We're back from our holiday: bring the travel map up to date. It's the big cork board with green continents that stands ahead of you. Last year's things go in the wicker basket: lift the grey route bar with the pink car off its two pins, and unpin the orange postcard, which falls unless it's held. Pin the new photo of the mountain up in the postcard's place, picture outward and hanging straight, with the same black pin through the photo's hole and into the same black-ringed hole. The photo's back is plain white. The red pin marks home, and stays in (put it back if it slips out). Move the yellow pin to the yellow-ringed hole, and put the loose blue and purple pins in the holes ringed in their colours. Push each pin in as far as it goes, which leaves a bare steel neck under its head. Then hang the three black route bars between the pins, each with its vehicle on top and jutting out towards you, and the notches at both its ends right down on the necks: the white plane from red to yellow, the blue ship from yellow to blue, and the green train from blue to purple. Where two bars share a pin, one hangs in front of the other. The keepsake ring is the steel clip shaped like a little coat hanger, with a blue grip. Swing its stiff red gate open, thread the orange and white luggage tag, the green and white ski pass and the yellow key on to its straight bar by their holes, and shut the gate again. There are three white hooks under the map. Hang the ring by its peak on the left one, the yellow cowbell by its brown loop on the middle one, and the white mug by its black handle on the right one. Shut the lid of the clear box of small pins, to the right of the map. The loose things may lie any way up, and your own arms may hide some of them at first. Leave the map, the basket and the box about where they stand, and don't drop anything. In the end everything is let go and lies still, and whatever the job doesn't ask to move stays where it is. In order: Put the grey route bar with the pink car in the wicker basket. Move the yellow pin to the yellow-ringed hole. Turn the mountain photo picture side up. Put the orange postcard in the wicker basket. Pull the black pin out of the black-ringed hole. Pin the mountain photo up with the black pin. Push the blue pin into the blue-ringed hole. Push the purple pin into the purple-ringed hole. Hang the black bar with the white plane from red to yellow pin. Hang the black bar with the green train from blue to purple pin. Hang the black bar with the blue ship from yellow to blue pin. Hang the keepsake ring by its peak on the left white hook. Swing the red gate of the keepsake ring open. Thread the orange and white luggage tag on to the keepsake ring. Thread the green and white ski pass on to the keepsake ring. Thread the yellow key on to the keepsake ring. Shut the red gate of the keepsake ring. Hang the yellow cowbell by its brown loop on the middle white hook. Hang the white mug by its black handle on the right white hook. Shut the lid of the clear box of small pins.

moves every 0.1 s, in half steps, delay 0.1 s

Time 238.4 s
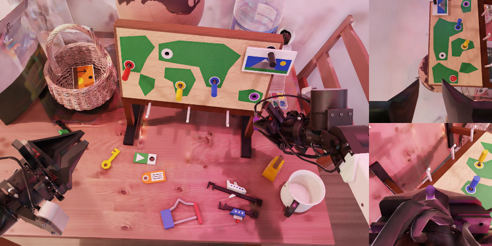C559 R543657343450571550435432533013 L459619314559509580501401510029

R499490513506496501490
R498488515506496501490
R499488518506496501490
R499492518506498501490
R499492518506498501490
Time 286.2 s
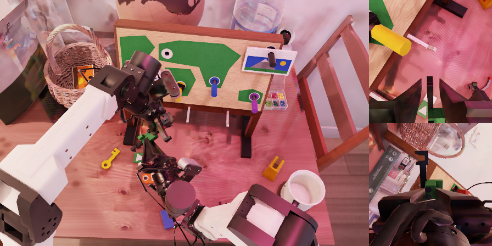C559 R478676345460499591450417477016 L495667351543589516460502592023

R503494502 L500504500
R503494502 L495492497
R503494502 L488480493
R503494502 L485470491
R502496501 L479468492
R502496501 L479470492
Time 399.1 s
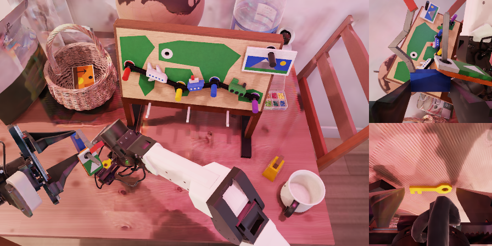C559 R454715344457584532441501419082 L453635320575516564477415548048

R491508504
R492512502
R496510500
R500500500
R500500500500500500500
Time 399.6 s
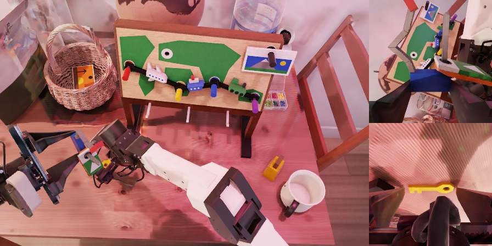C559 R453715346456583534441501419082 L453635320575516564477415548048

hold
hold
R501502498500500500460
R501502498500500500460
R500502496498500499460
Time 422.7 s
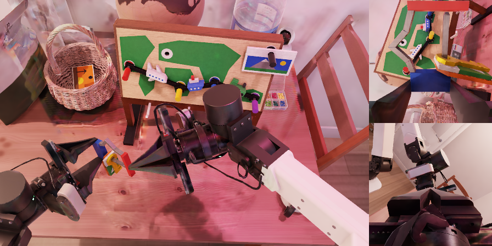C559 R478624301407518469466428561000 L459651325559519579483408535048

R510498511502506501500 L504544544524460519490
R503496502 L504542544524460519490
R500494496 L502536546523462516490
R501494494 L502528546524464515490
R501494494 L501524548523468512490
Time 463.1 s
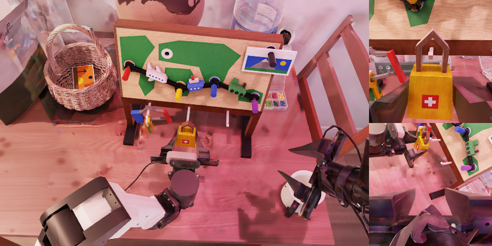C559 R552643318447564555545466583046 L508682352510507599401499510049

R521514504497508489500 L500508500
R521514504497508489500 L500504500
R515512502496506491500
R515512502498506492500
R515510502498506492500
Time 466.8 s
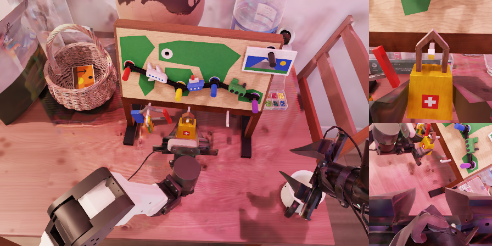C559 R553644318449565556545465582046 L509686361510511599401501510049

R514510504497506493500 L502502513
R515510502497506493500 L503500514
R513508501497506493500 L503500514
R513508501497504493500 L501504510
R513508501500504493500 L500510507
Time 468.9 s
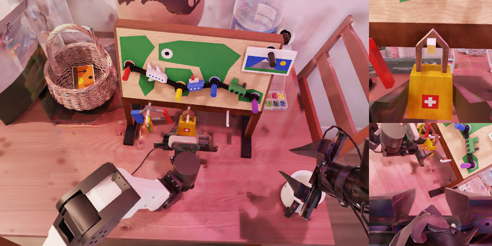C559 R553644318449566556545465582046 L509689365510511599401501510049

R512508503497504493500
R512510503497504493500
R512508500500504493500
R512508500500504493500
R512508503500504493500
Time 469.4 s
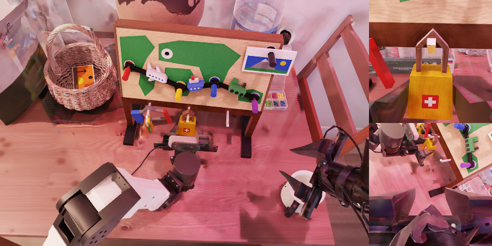C559 R553644318449565556545465582046 L509689365510511599401501510049

R512510503497504493500
R512510503497504493500
R511508502497504493500
R512508500500506493500
R513508501500506493500
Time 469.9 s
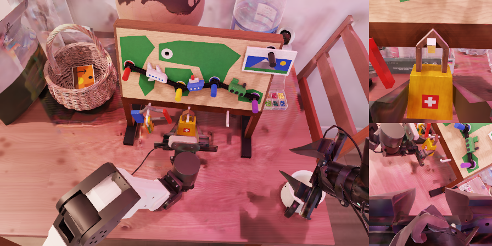C559 R553644318449566555545465582046 L509689365510511599401501510049

R514508504498506492500
R514508504497506493500
R514508504497506493500
R513508501499506495500
R513508501499506495500
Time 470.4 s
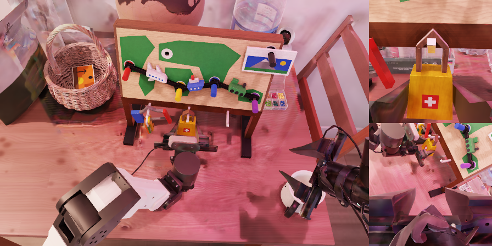C559 R553644318449566556545465582046 L509689365510511599401501510049

R513508501499506495500
R512510503497504493500
R512510503497504493500
R512508503497506493500
R513508501500506493500
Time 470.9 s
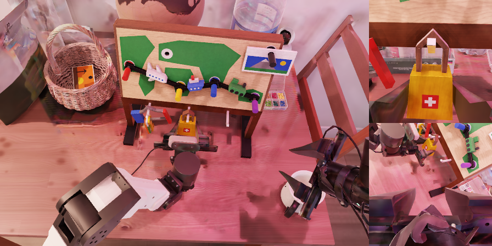C559 R553644318449566555545465582046 L509689365510511599401501510049

R513508501500504493500
R515508502498506492500
R514508504497506493500
R512508503497506493500
R513510501497504493500
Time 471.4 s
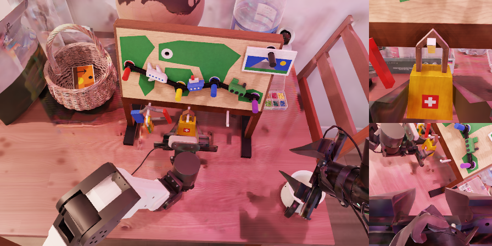C559 R553644318449566556545465582046 L509689365510511599401501510049

R513510501500506493500
R513508501500506493500
R512508503500506493500
R514508504497506493500
R514508504497506493500
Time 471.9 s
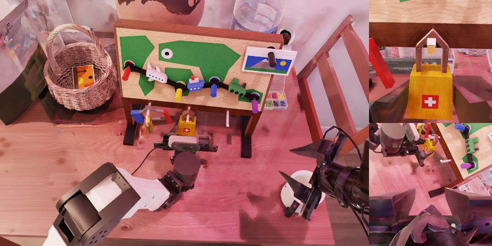C559 R553644318449565556545465582046 L509689365510511599401501510049

R515508502497506493500
R515508502497506493500
R513510501497504493500
R513510501500504493500
R513508501500504493500
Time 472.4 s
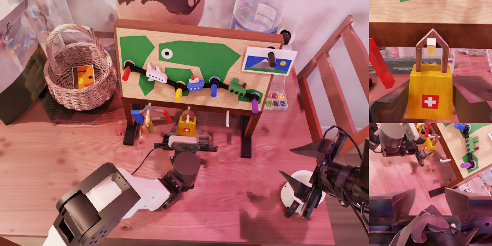C559 R553644318449566556545465582046 L509689365510511599401501510049

R512508503500506493500
R512508503497506493500
R514508504497506493500
R514508504497506493500
R513508501498506492500
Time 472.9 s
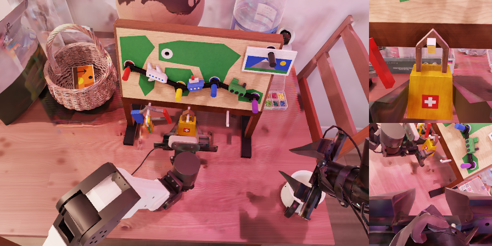C559 R553644318449566556545465582046 L509689365510511599401501510049

R513508501500506493500
R515508502499506495500
R515510502497506493500
R512510503497504493500
R512510503497504493500
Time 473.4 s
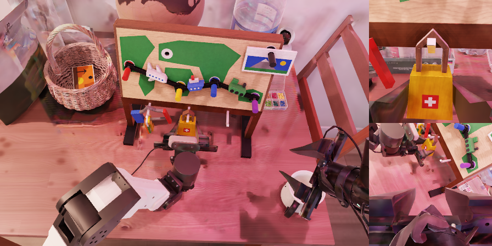C559 R553644318449565556545465582046 L509689365510511599401501510049

R513508501499504495500
R513508501500504493500
R512508500498504492500
R511508502497506493500
R513510501497506493500
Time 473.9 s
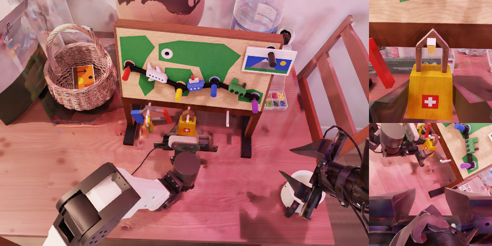C559 R553644318449565556545465582046 L509689365510511599401501510049

R515508502498506492500
R515508502498506492500
R527524498491504488500 L500502500500500500516
R539540493484500483500 L500500500500500500516
R552556487476496478500 L502500501500500500513
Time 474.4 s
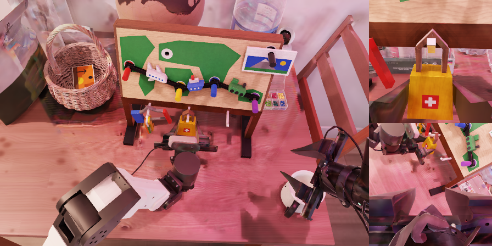C559 R555645318450568554544466583046 L510689365510511599401501510057

R558562481472492473500
R544544482480494479500
R546546481479494478493 L498500485
R556554480473492474493 L496498467
R551552482475494476500 L496494472
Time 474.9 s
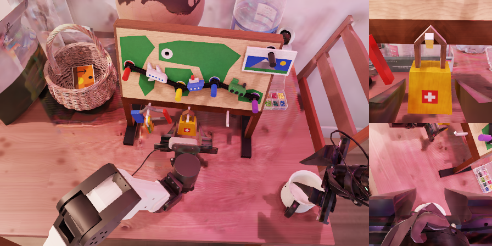C559 R563656316456581539536476590042 L510690363511512599401500511064

R548552478477494477500 L495486474
R554560477473492474500 L491488469
R550558479474492477500 L494490471
R546562479474492477494 L492490471
R547570477474492477494 L488490469499498497500
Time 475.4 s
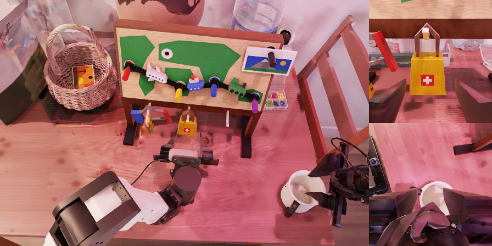C559 R572668313465591522528488595039 L510690355512512599401499512064

R546566479476494478500 L489490472
R538562483480494479500 L477490460495504497500
R533564485482494480500 L463490445490508497500
R529552487484496483500 L473488456492508498500
R523538488489498487500 L469490458490512497500
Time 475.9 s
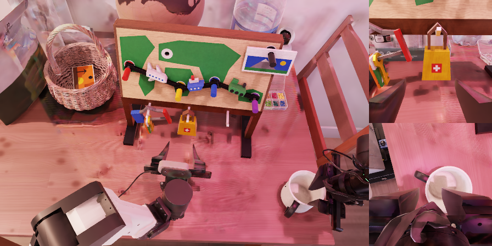C559 R578683310473596508523498597035 L505688345515515598401501515064

R518534490491498488500 L456494452485516498500
R516536489490498489500 L450490448483516497500
R516524489492498490500 L446490451480518497500
R516514489494498491500 L442492453479520496500
R514508488494500491500 L448494462480518497500
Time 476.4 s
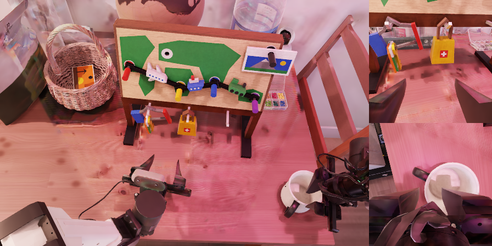C559 R579689310475597506522500598035 L495685334527526593404504527064

R514508488494500491500 L447498463480520497500
R514506488494500491500 L441496462478522498500
R514506488494500491500 L450496467482520499500
R514506488492500490500 L453500466481520500500
R514506488494500491500 L451500468481520500500
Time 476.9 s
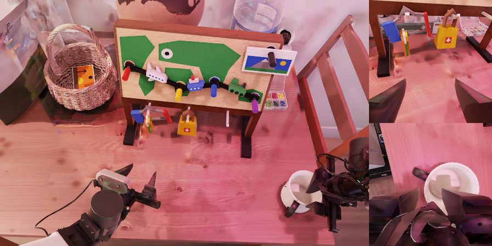C559 R579689310475597506521500598035 L480682324543539581410513541064

R514506488494500491500 L457498471483518501500
R514506488492500493500 L464502474485516502500
R514506488492500493500 L471500478489514503500
R513506487494500491500 L476500481493512500500
R513506487494500491500 L481498486496508500500
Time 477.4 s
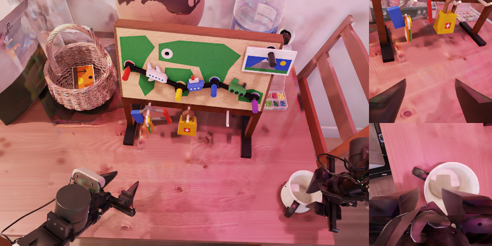C559 R579689310475597506521500598035 L471682318552548570415520550064

R513506487494500491500 L488496493497506501500
R514506488494500491500 L490496494497504501500
R514506488494500491500 L488492493498504499500
R514506488492500493500 L488488493500504500500
R514506488492500493500 L488490493500506500500
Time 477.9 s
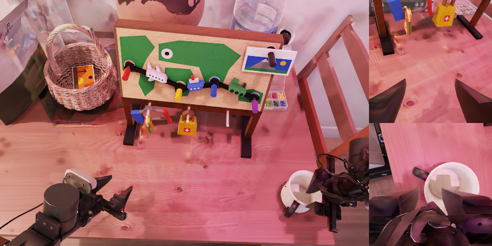C559 R579689310475597506521500598035 L468682315555551566418522552064

R513506487494500491500 L489490495500506500500
R513504487494500491500 L494490499
R513504487494500491500 L497490501
R513506487492500493500 L499490502
R514506488492500493500 L498490503
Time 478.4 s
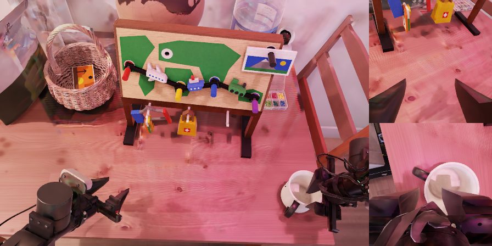C559 R579689310475597506521499598035 L466682314557553563419523554064

R513506487494500491500 L498490503
R513504487494500491500 L498490503
R513506487494500491500 L501490503
R514506488492500493500 L499490502
R514506488492500493500 L498490503
R513506487492500493500 L498490503
R512504488494500491500 L500490504
R512504488494500491500 L500490504
R513506487492500493500 L498490503
R514506488494500491500 L498488503
R514504488494500491500 L498488503
R514504488494500491500 L500490504
R514506488492500493500 L500490504
R514506488492500493500 L500488504
R513504487494500491500 L500488504
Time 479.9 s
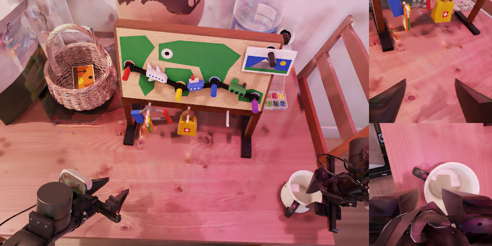C559 R579689310475597506521500598035 L466682314557553563419523554064

R513504487494500491500 L500488504
R513504487494500491500 L500488504
R513506487492500493500 L500488504
R514506488492500493500 L500488504
R513506487492500493500 L498490503
R513506487492500493500 L499494502
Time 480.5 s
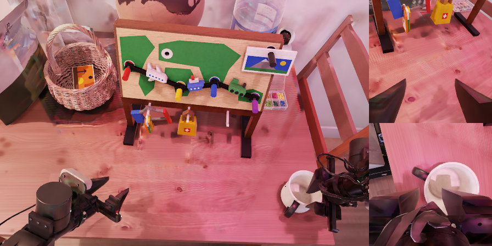C559 R579689310475597506522500598035 L466681314557552563419523554064

R513506487492500493500
R513506487494500491500
R513506487494500491500
R513518487492500490500
R512530488490500489500
R512524488490500489500
R512522488493500489500
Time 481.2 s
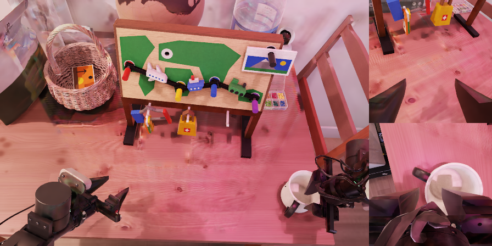C559 R578692310476597505521501598035 L466681314557552564419523554064

R512524488492500490500
R511524490494502491500
R512518491494502491500
R513516489494500491500
R512518488494500491500
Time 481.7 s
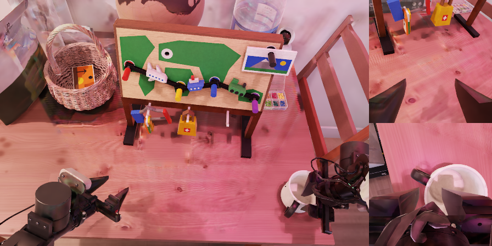C559 R578695311476597505521501598035 L466681314557552564419522554064

R512522488494500491500
R511522490494500491500
R512516491494500491500
R513510489494500491500
R514508488494502491500
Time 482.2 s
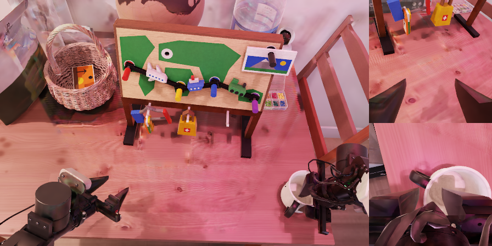C559 R577698311476597505521500598035 L466681314557552564419522554064

R513508487492502490500
R513506487492500490500
R514506488494500491500
R516506486494500491500
R516506486494500491500
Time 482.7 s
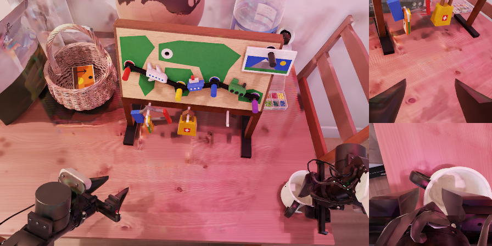C559 R577698311477597505521501598035 L466681314557552564419522554064

R514506488494500491500
R514506488494500491500
R514506488494500491500
R514506488494500491500
R514506488494500491500
R512504488494500494500
R507502492
R505502496
R504502498
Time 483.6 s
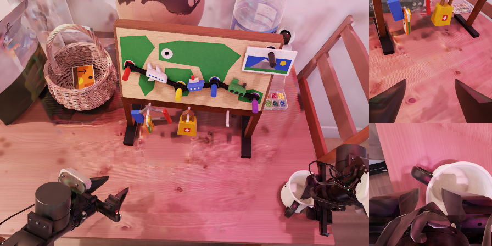C559 R579699310480598503522502598035 L466681314557552564419522554064

R504502498
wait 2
R501500498498500499464
R501500498498500499464
R500500500500500500478
R501500498498500499492
R502500497498500499493
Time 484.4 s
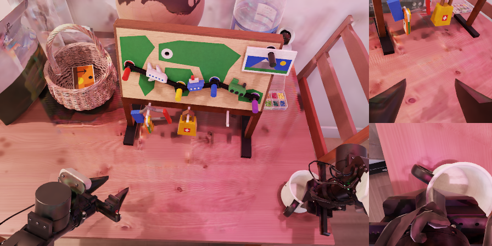C559 R579699310480598502521502598007 L466681314557552564419522554064

R502500497498502499493
R502502497
R502502497
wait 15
R502494497
R501486498
R501488498
R495490504
R492490509505496503493
R492492509505496503493
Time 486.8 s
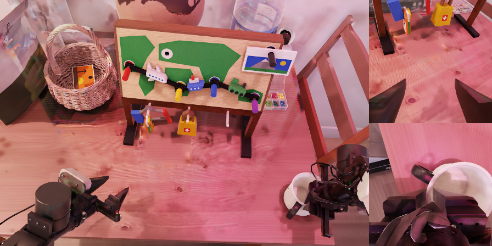C559 R580698308482598499524505597007 L466681314557552564419522554064

R492492509507496504493
R491492511507496504493
R491492511507494504493
R490490513507494504493
R490490513507494504493
R491492511507494504493
R490492513507494504493
R490492513507494504493
R490492513507494504493
R490492513507494504493
R490492513507494504493
R490492513506496506493
R491492511506498506493
R493494512507498504493
R494494510505498503493
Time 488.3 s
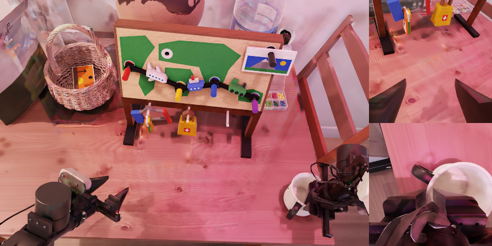C559 R580698308482598499522505597007 L466681314557552564419522554064

R494494510505498503493
R494494510505498503493
R495494511507498504493
R495496511507498504493
R497496510
R498496508
R498496508
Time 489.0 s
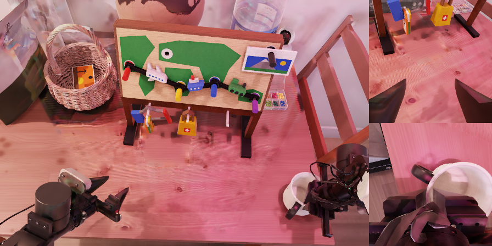C559 R580698308481598499521505598007 L466681314557552564419522554064

R498478508
R496458507
R496450507
R493452503
R490464505508488502493
R486472508515478502493
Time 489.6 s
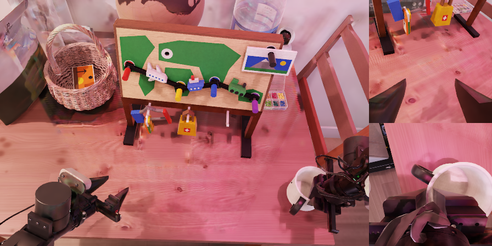C559 R580689309482598501520503598007 L466681314557552564419522554064

R483478513521468504493
R480476514524464503493
R479480515525460501493
R478482517528460500493
R480484518528460500493
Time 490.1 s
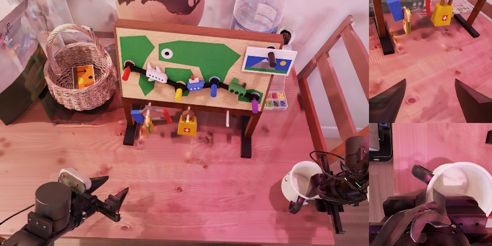C559 R576685309481598509496490599007 L466681314557552564419522554064

R480482518529460499493
R479484520529460499493
R479484520531460500493
R479486520531460500493
R478484521532460498493
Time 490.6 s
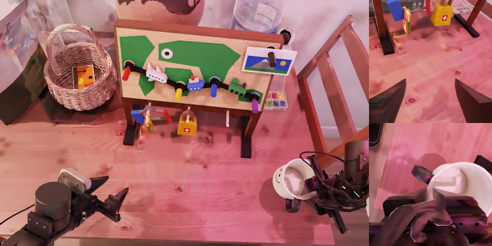C559 R573683309479596520467474591007 L466681314557552564419522554064

R478484521533460496493
R477484523533460496493
R477484523533460496493
R475482522533460496493
R475482522534460495493
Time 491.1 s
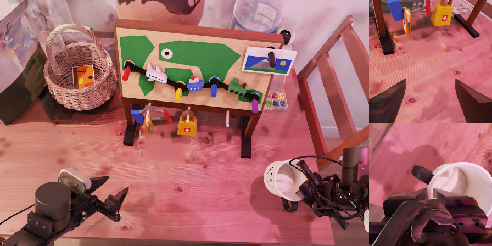C559 R570682310478593530441463572007 L466681314557552564419522554064

R474482524535460496493
R476482525535460496493
R476480525535460496493
R474480524536460494493
R474480524536460494493
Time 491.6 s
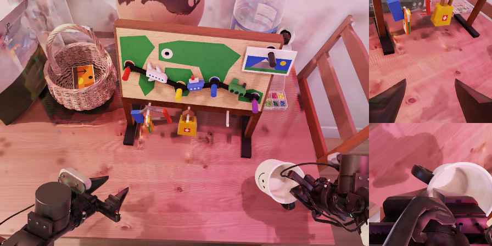C559 R567682310475588540421457545007 L466681314557552564419522554064

R473480526536460494493
R473478526539460493493
R471478525539460493493
R472476523539462493493
R472476523539462493493
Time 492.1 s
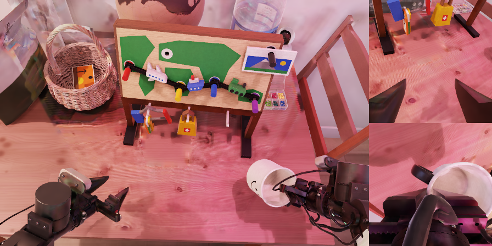C559 R564682312470582549409460513007 L466681314557552564419522554064

R471476525538462491493
R469476523538462491493
R470474522540462492493
R470474522540462492493
R470472522541462490493
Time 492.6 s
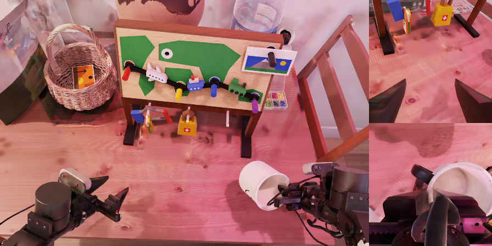C559 R561682313466575557406471482007 L466681314557552564419522554064

R470472522541462490493
R470472522541462490493
R469472521541462490493
R469472521543462491493
R470470519543464491493
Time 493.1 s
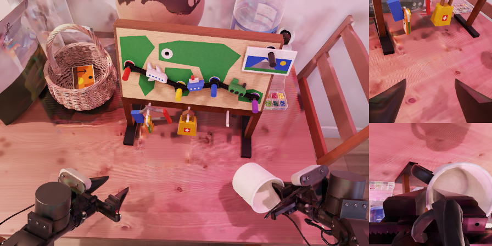C559 R558683316460567563411490455007 L466681314557552564419522554064

R470470519544464489493
R468470518544464489493
R469470516542464488493
R469468516543466487493
R469470516545466488493
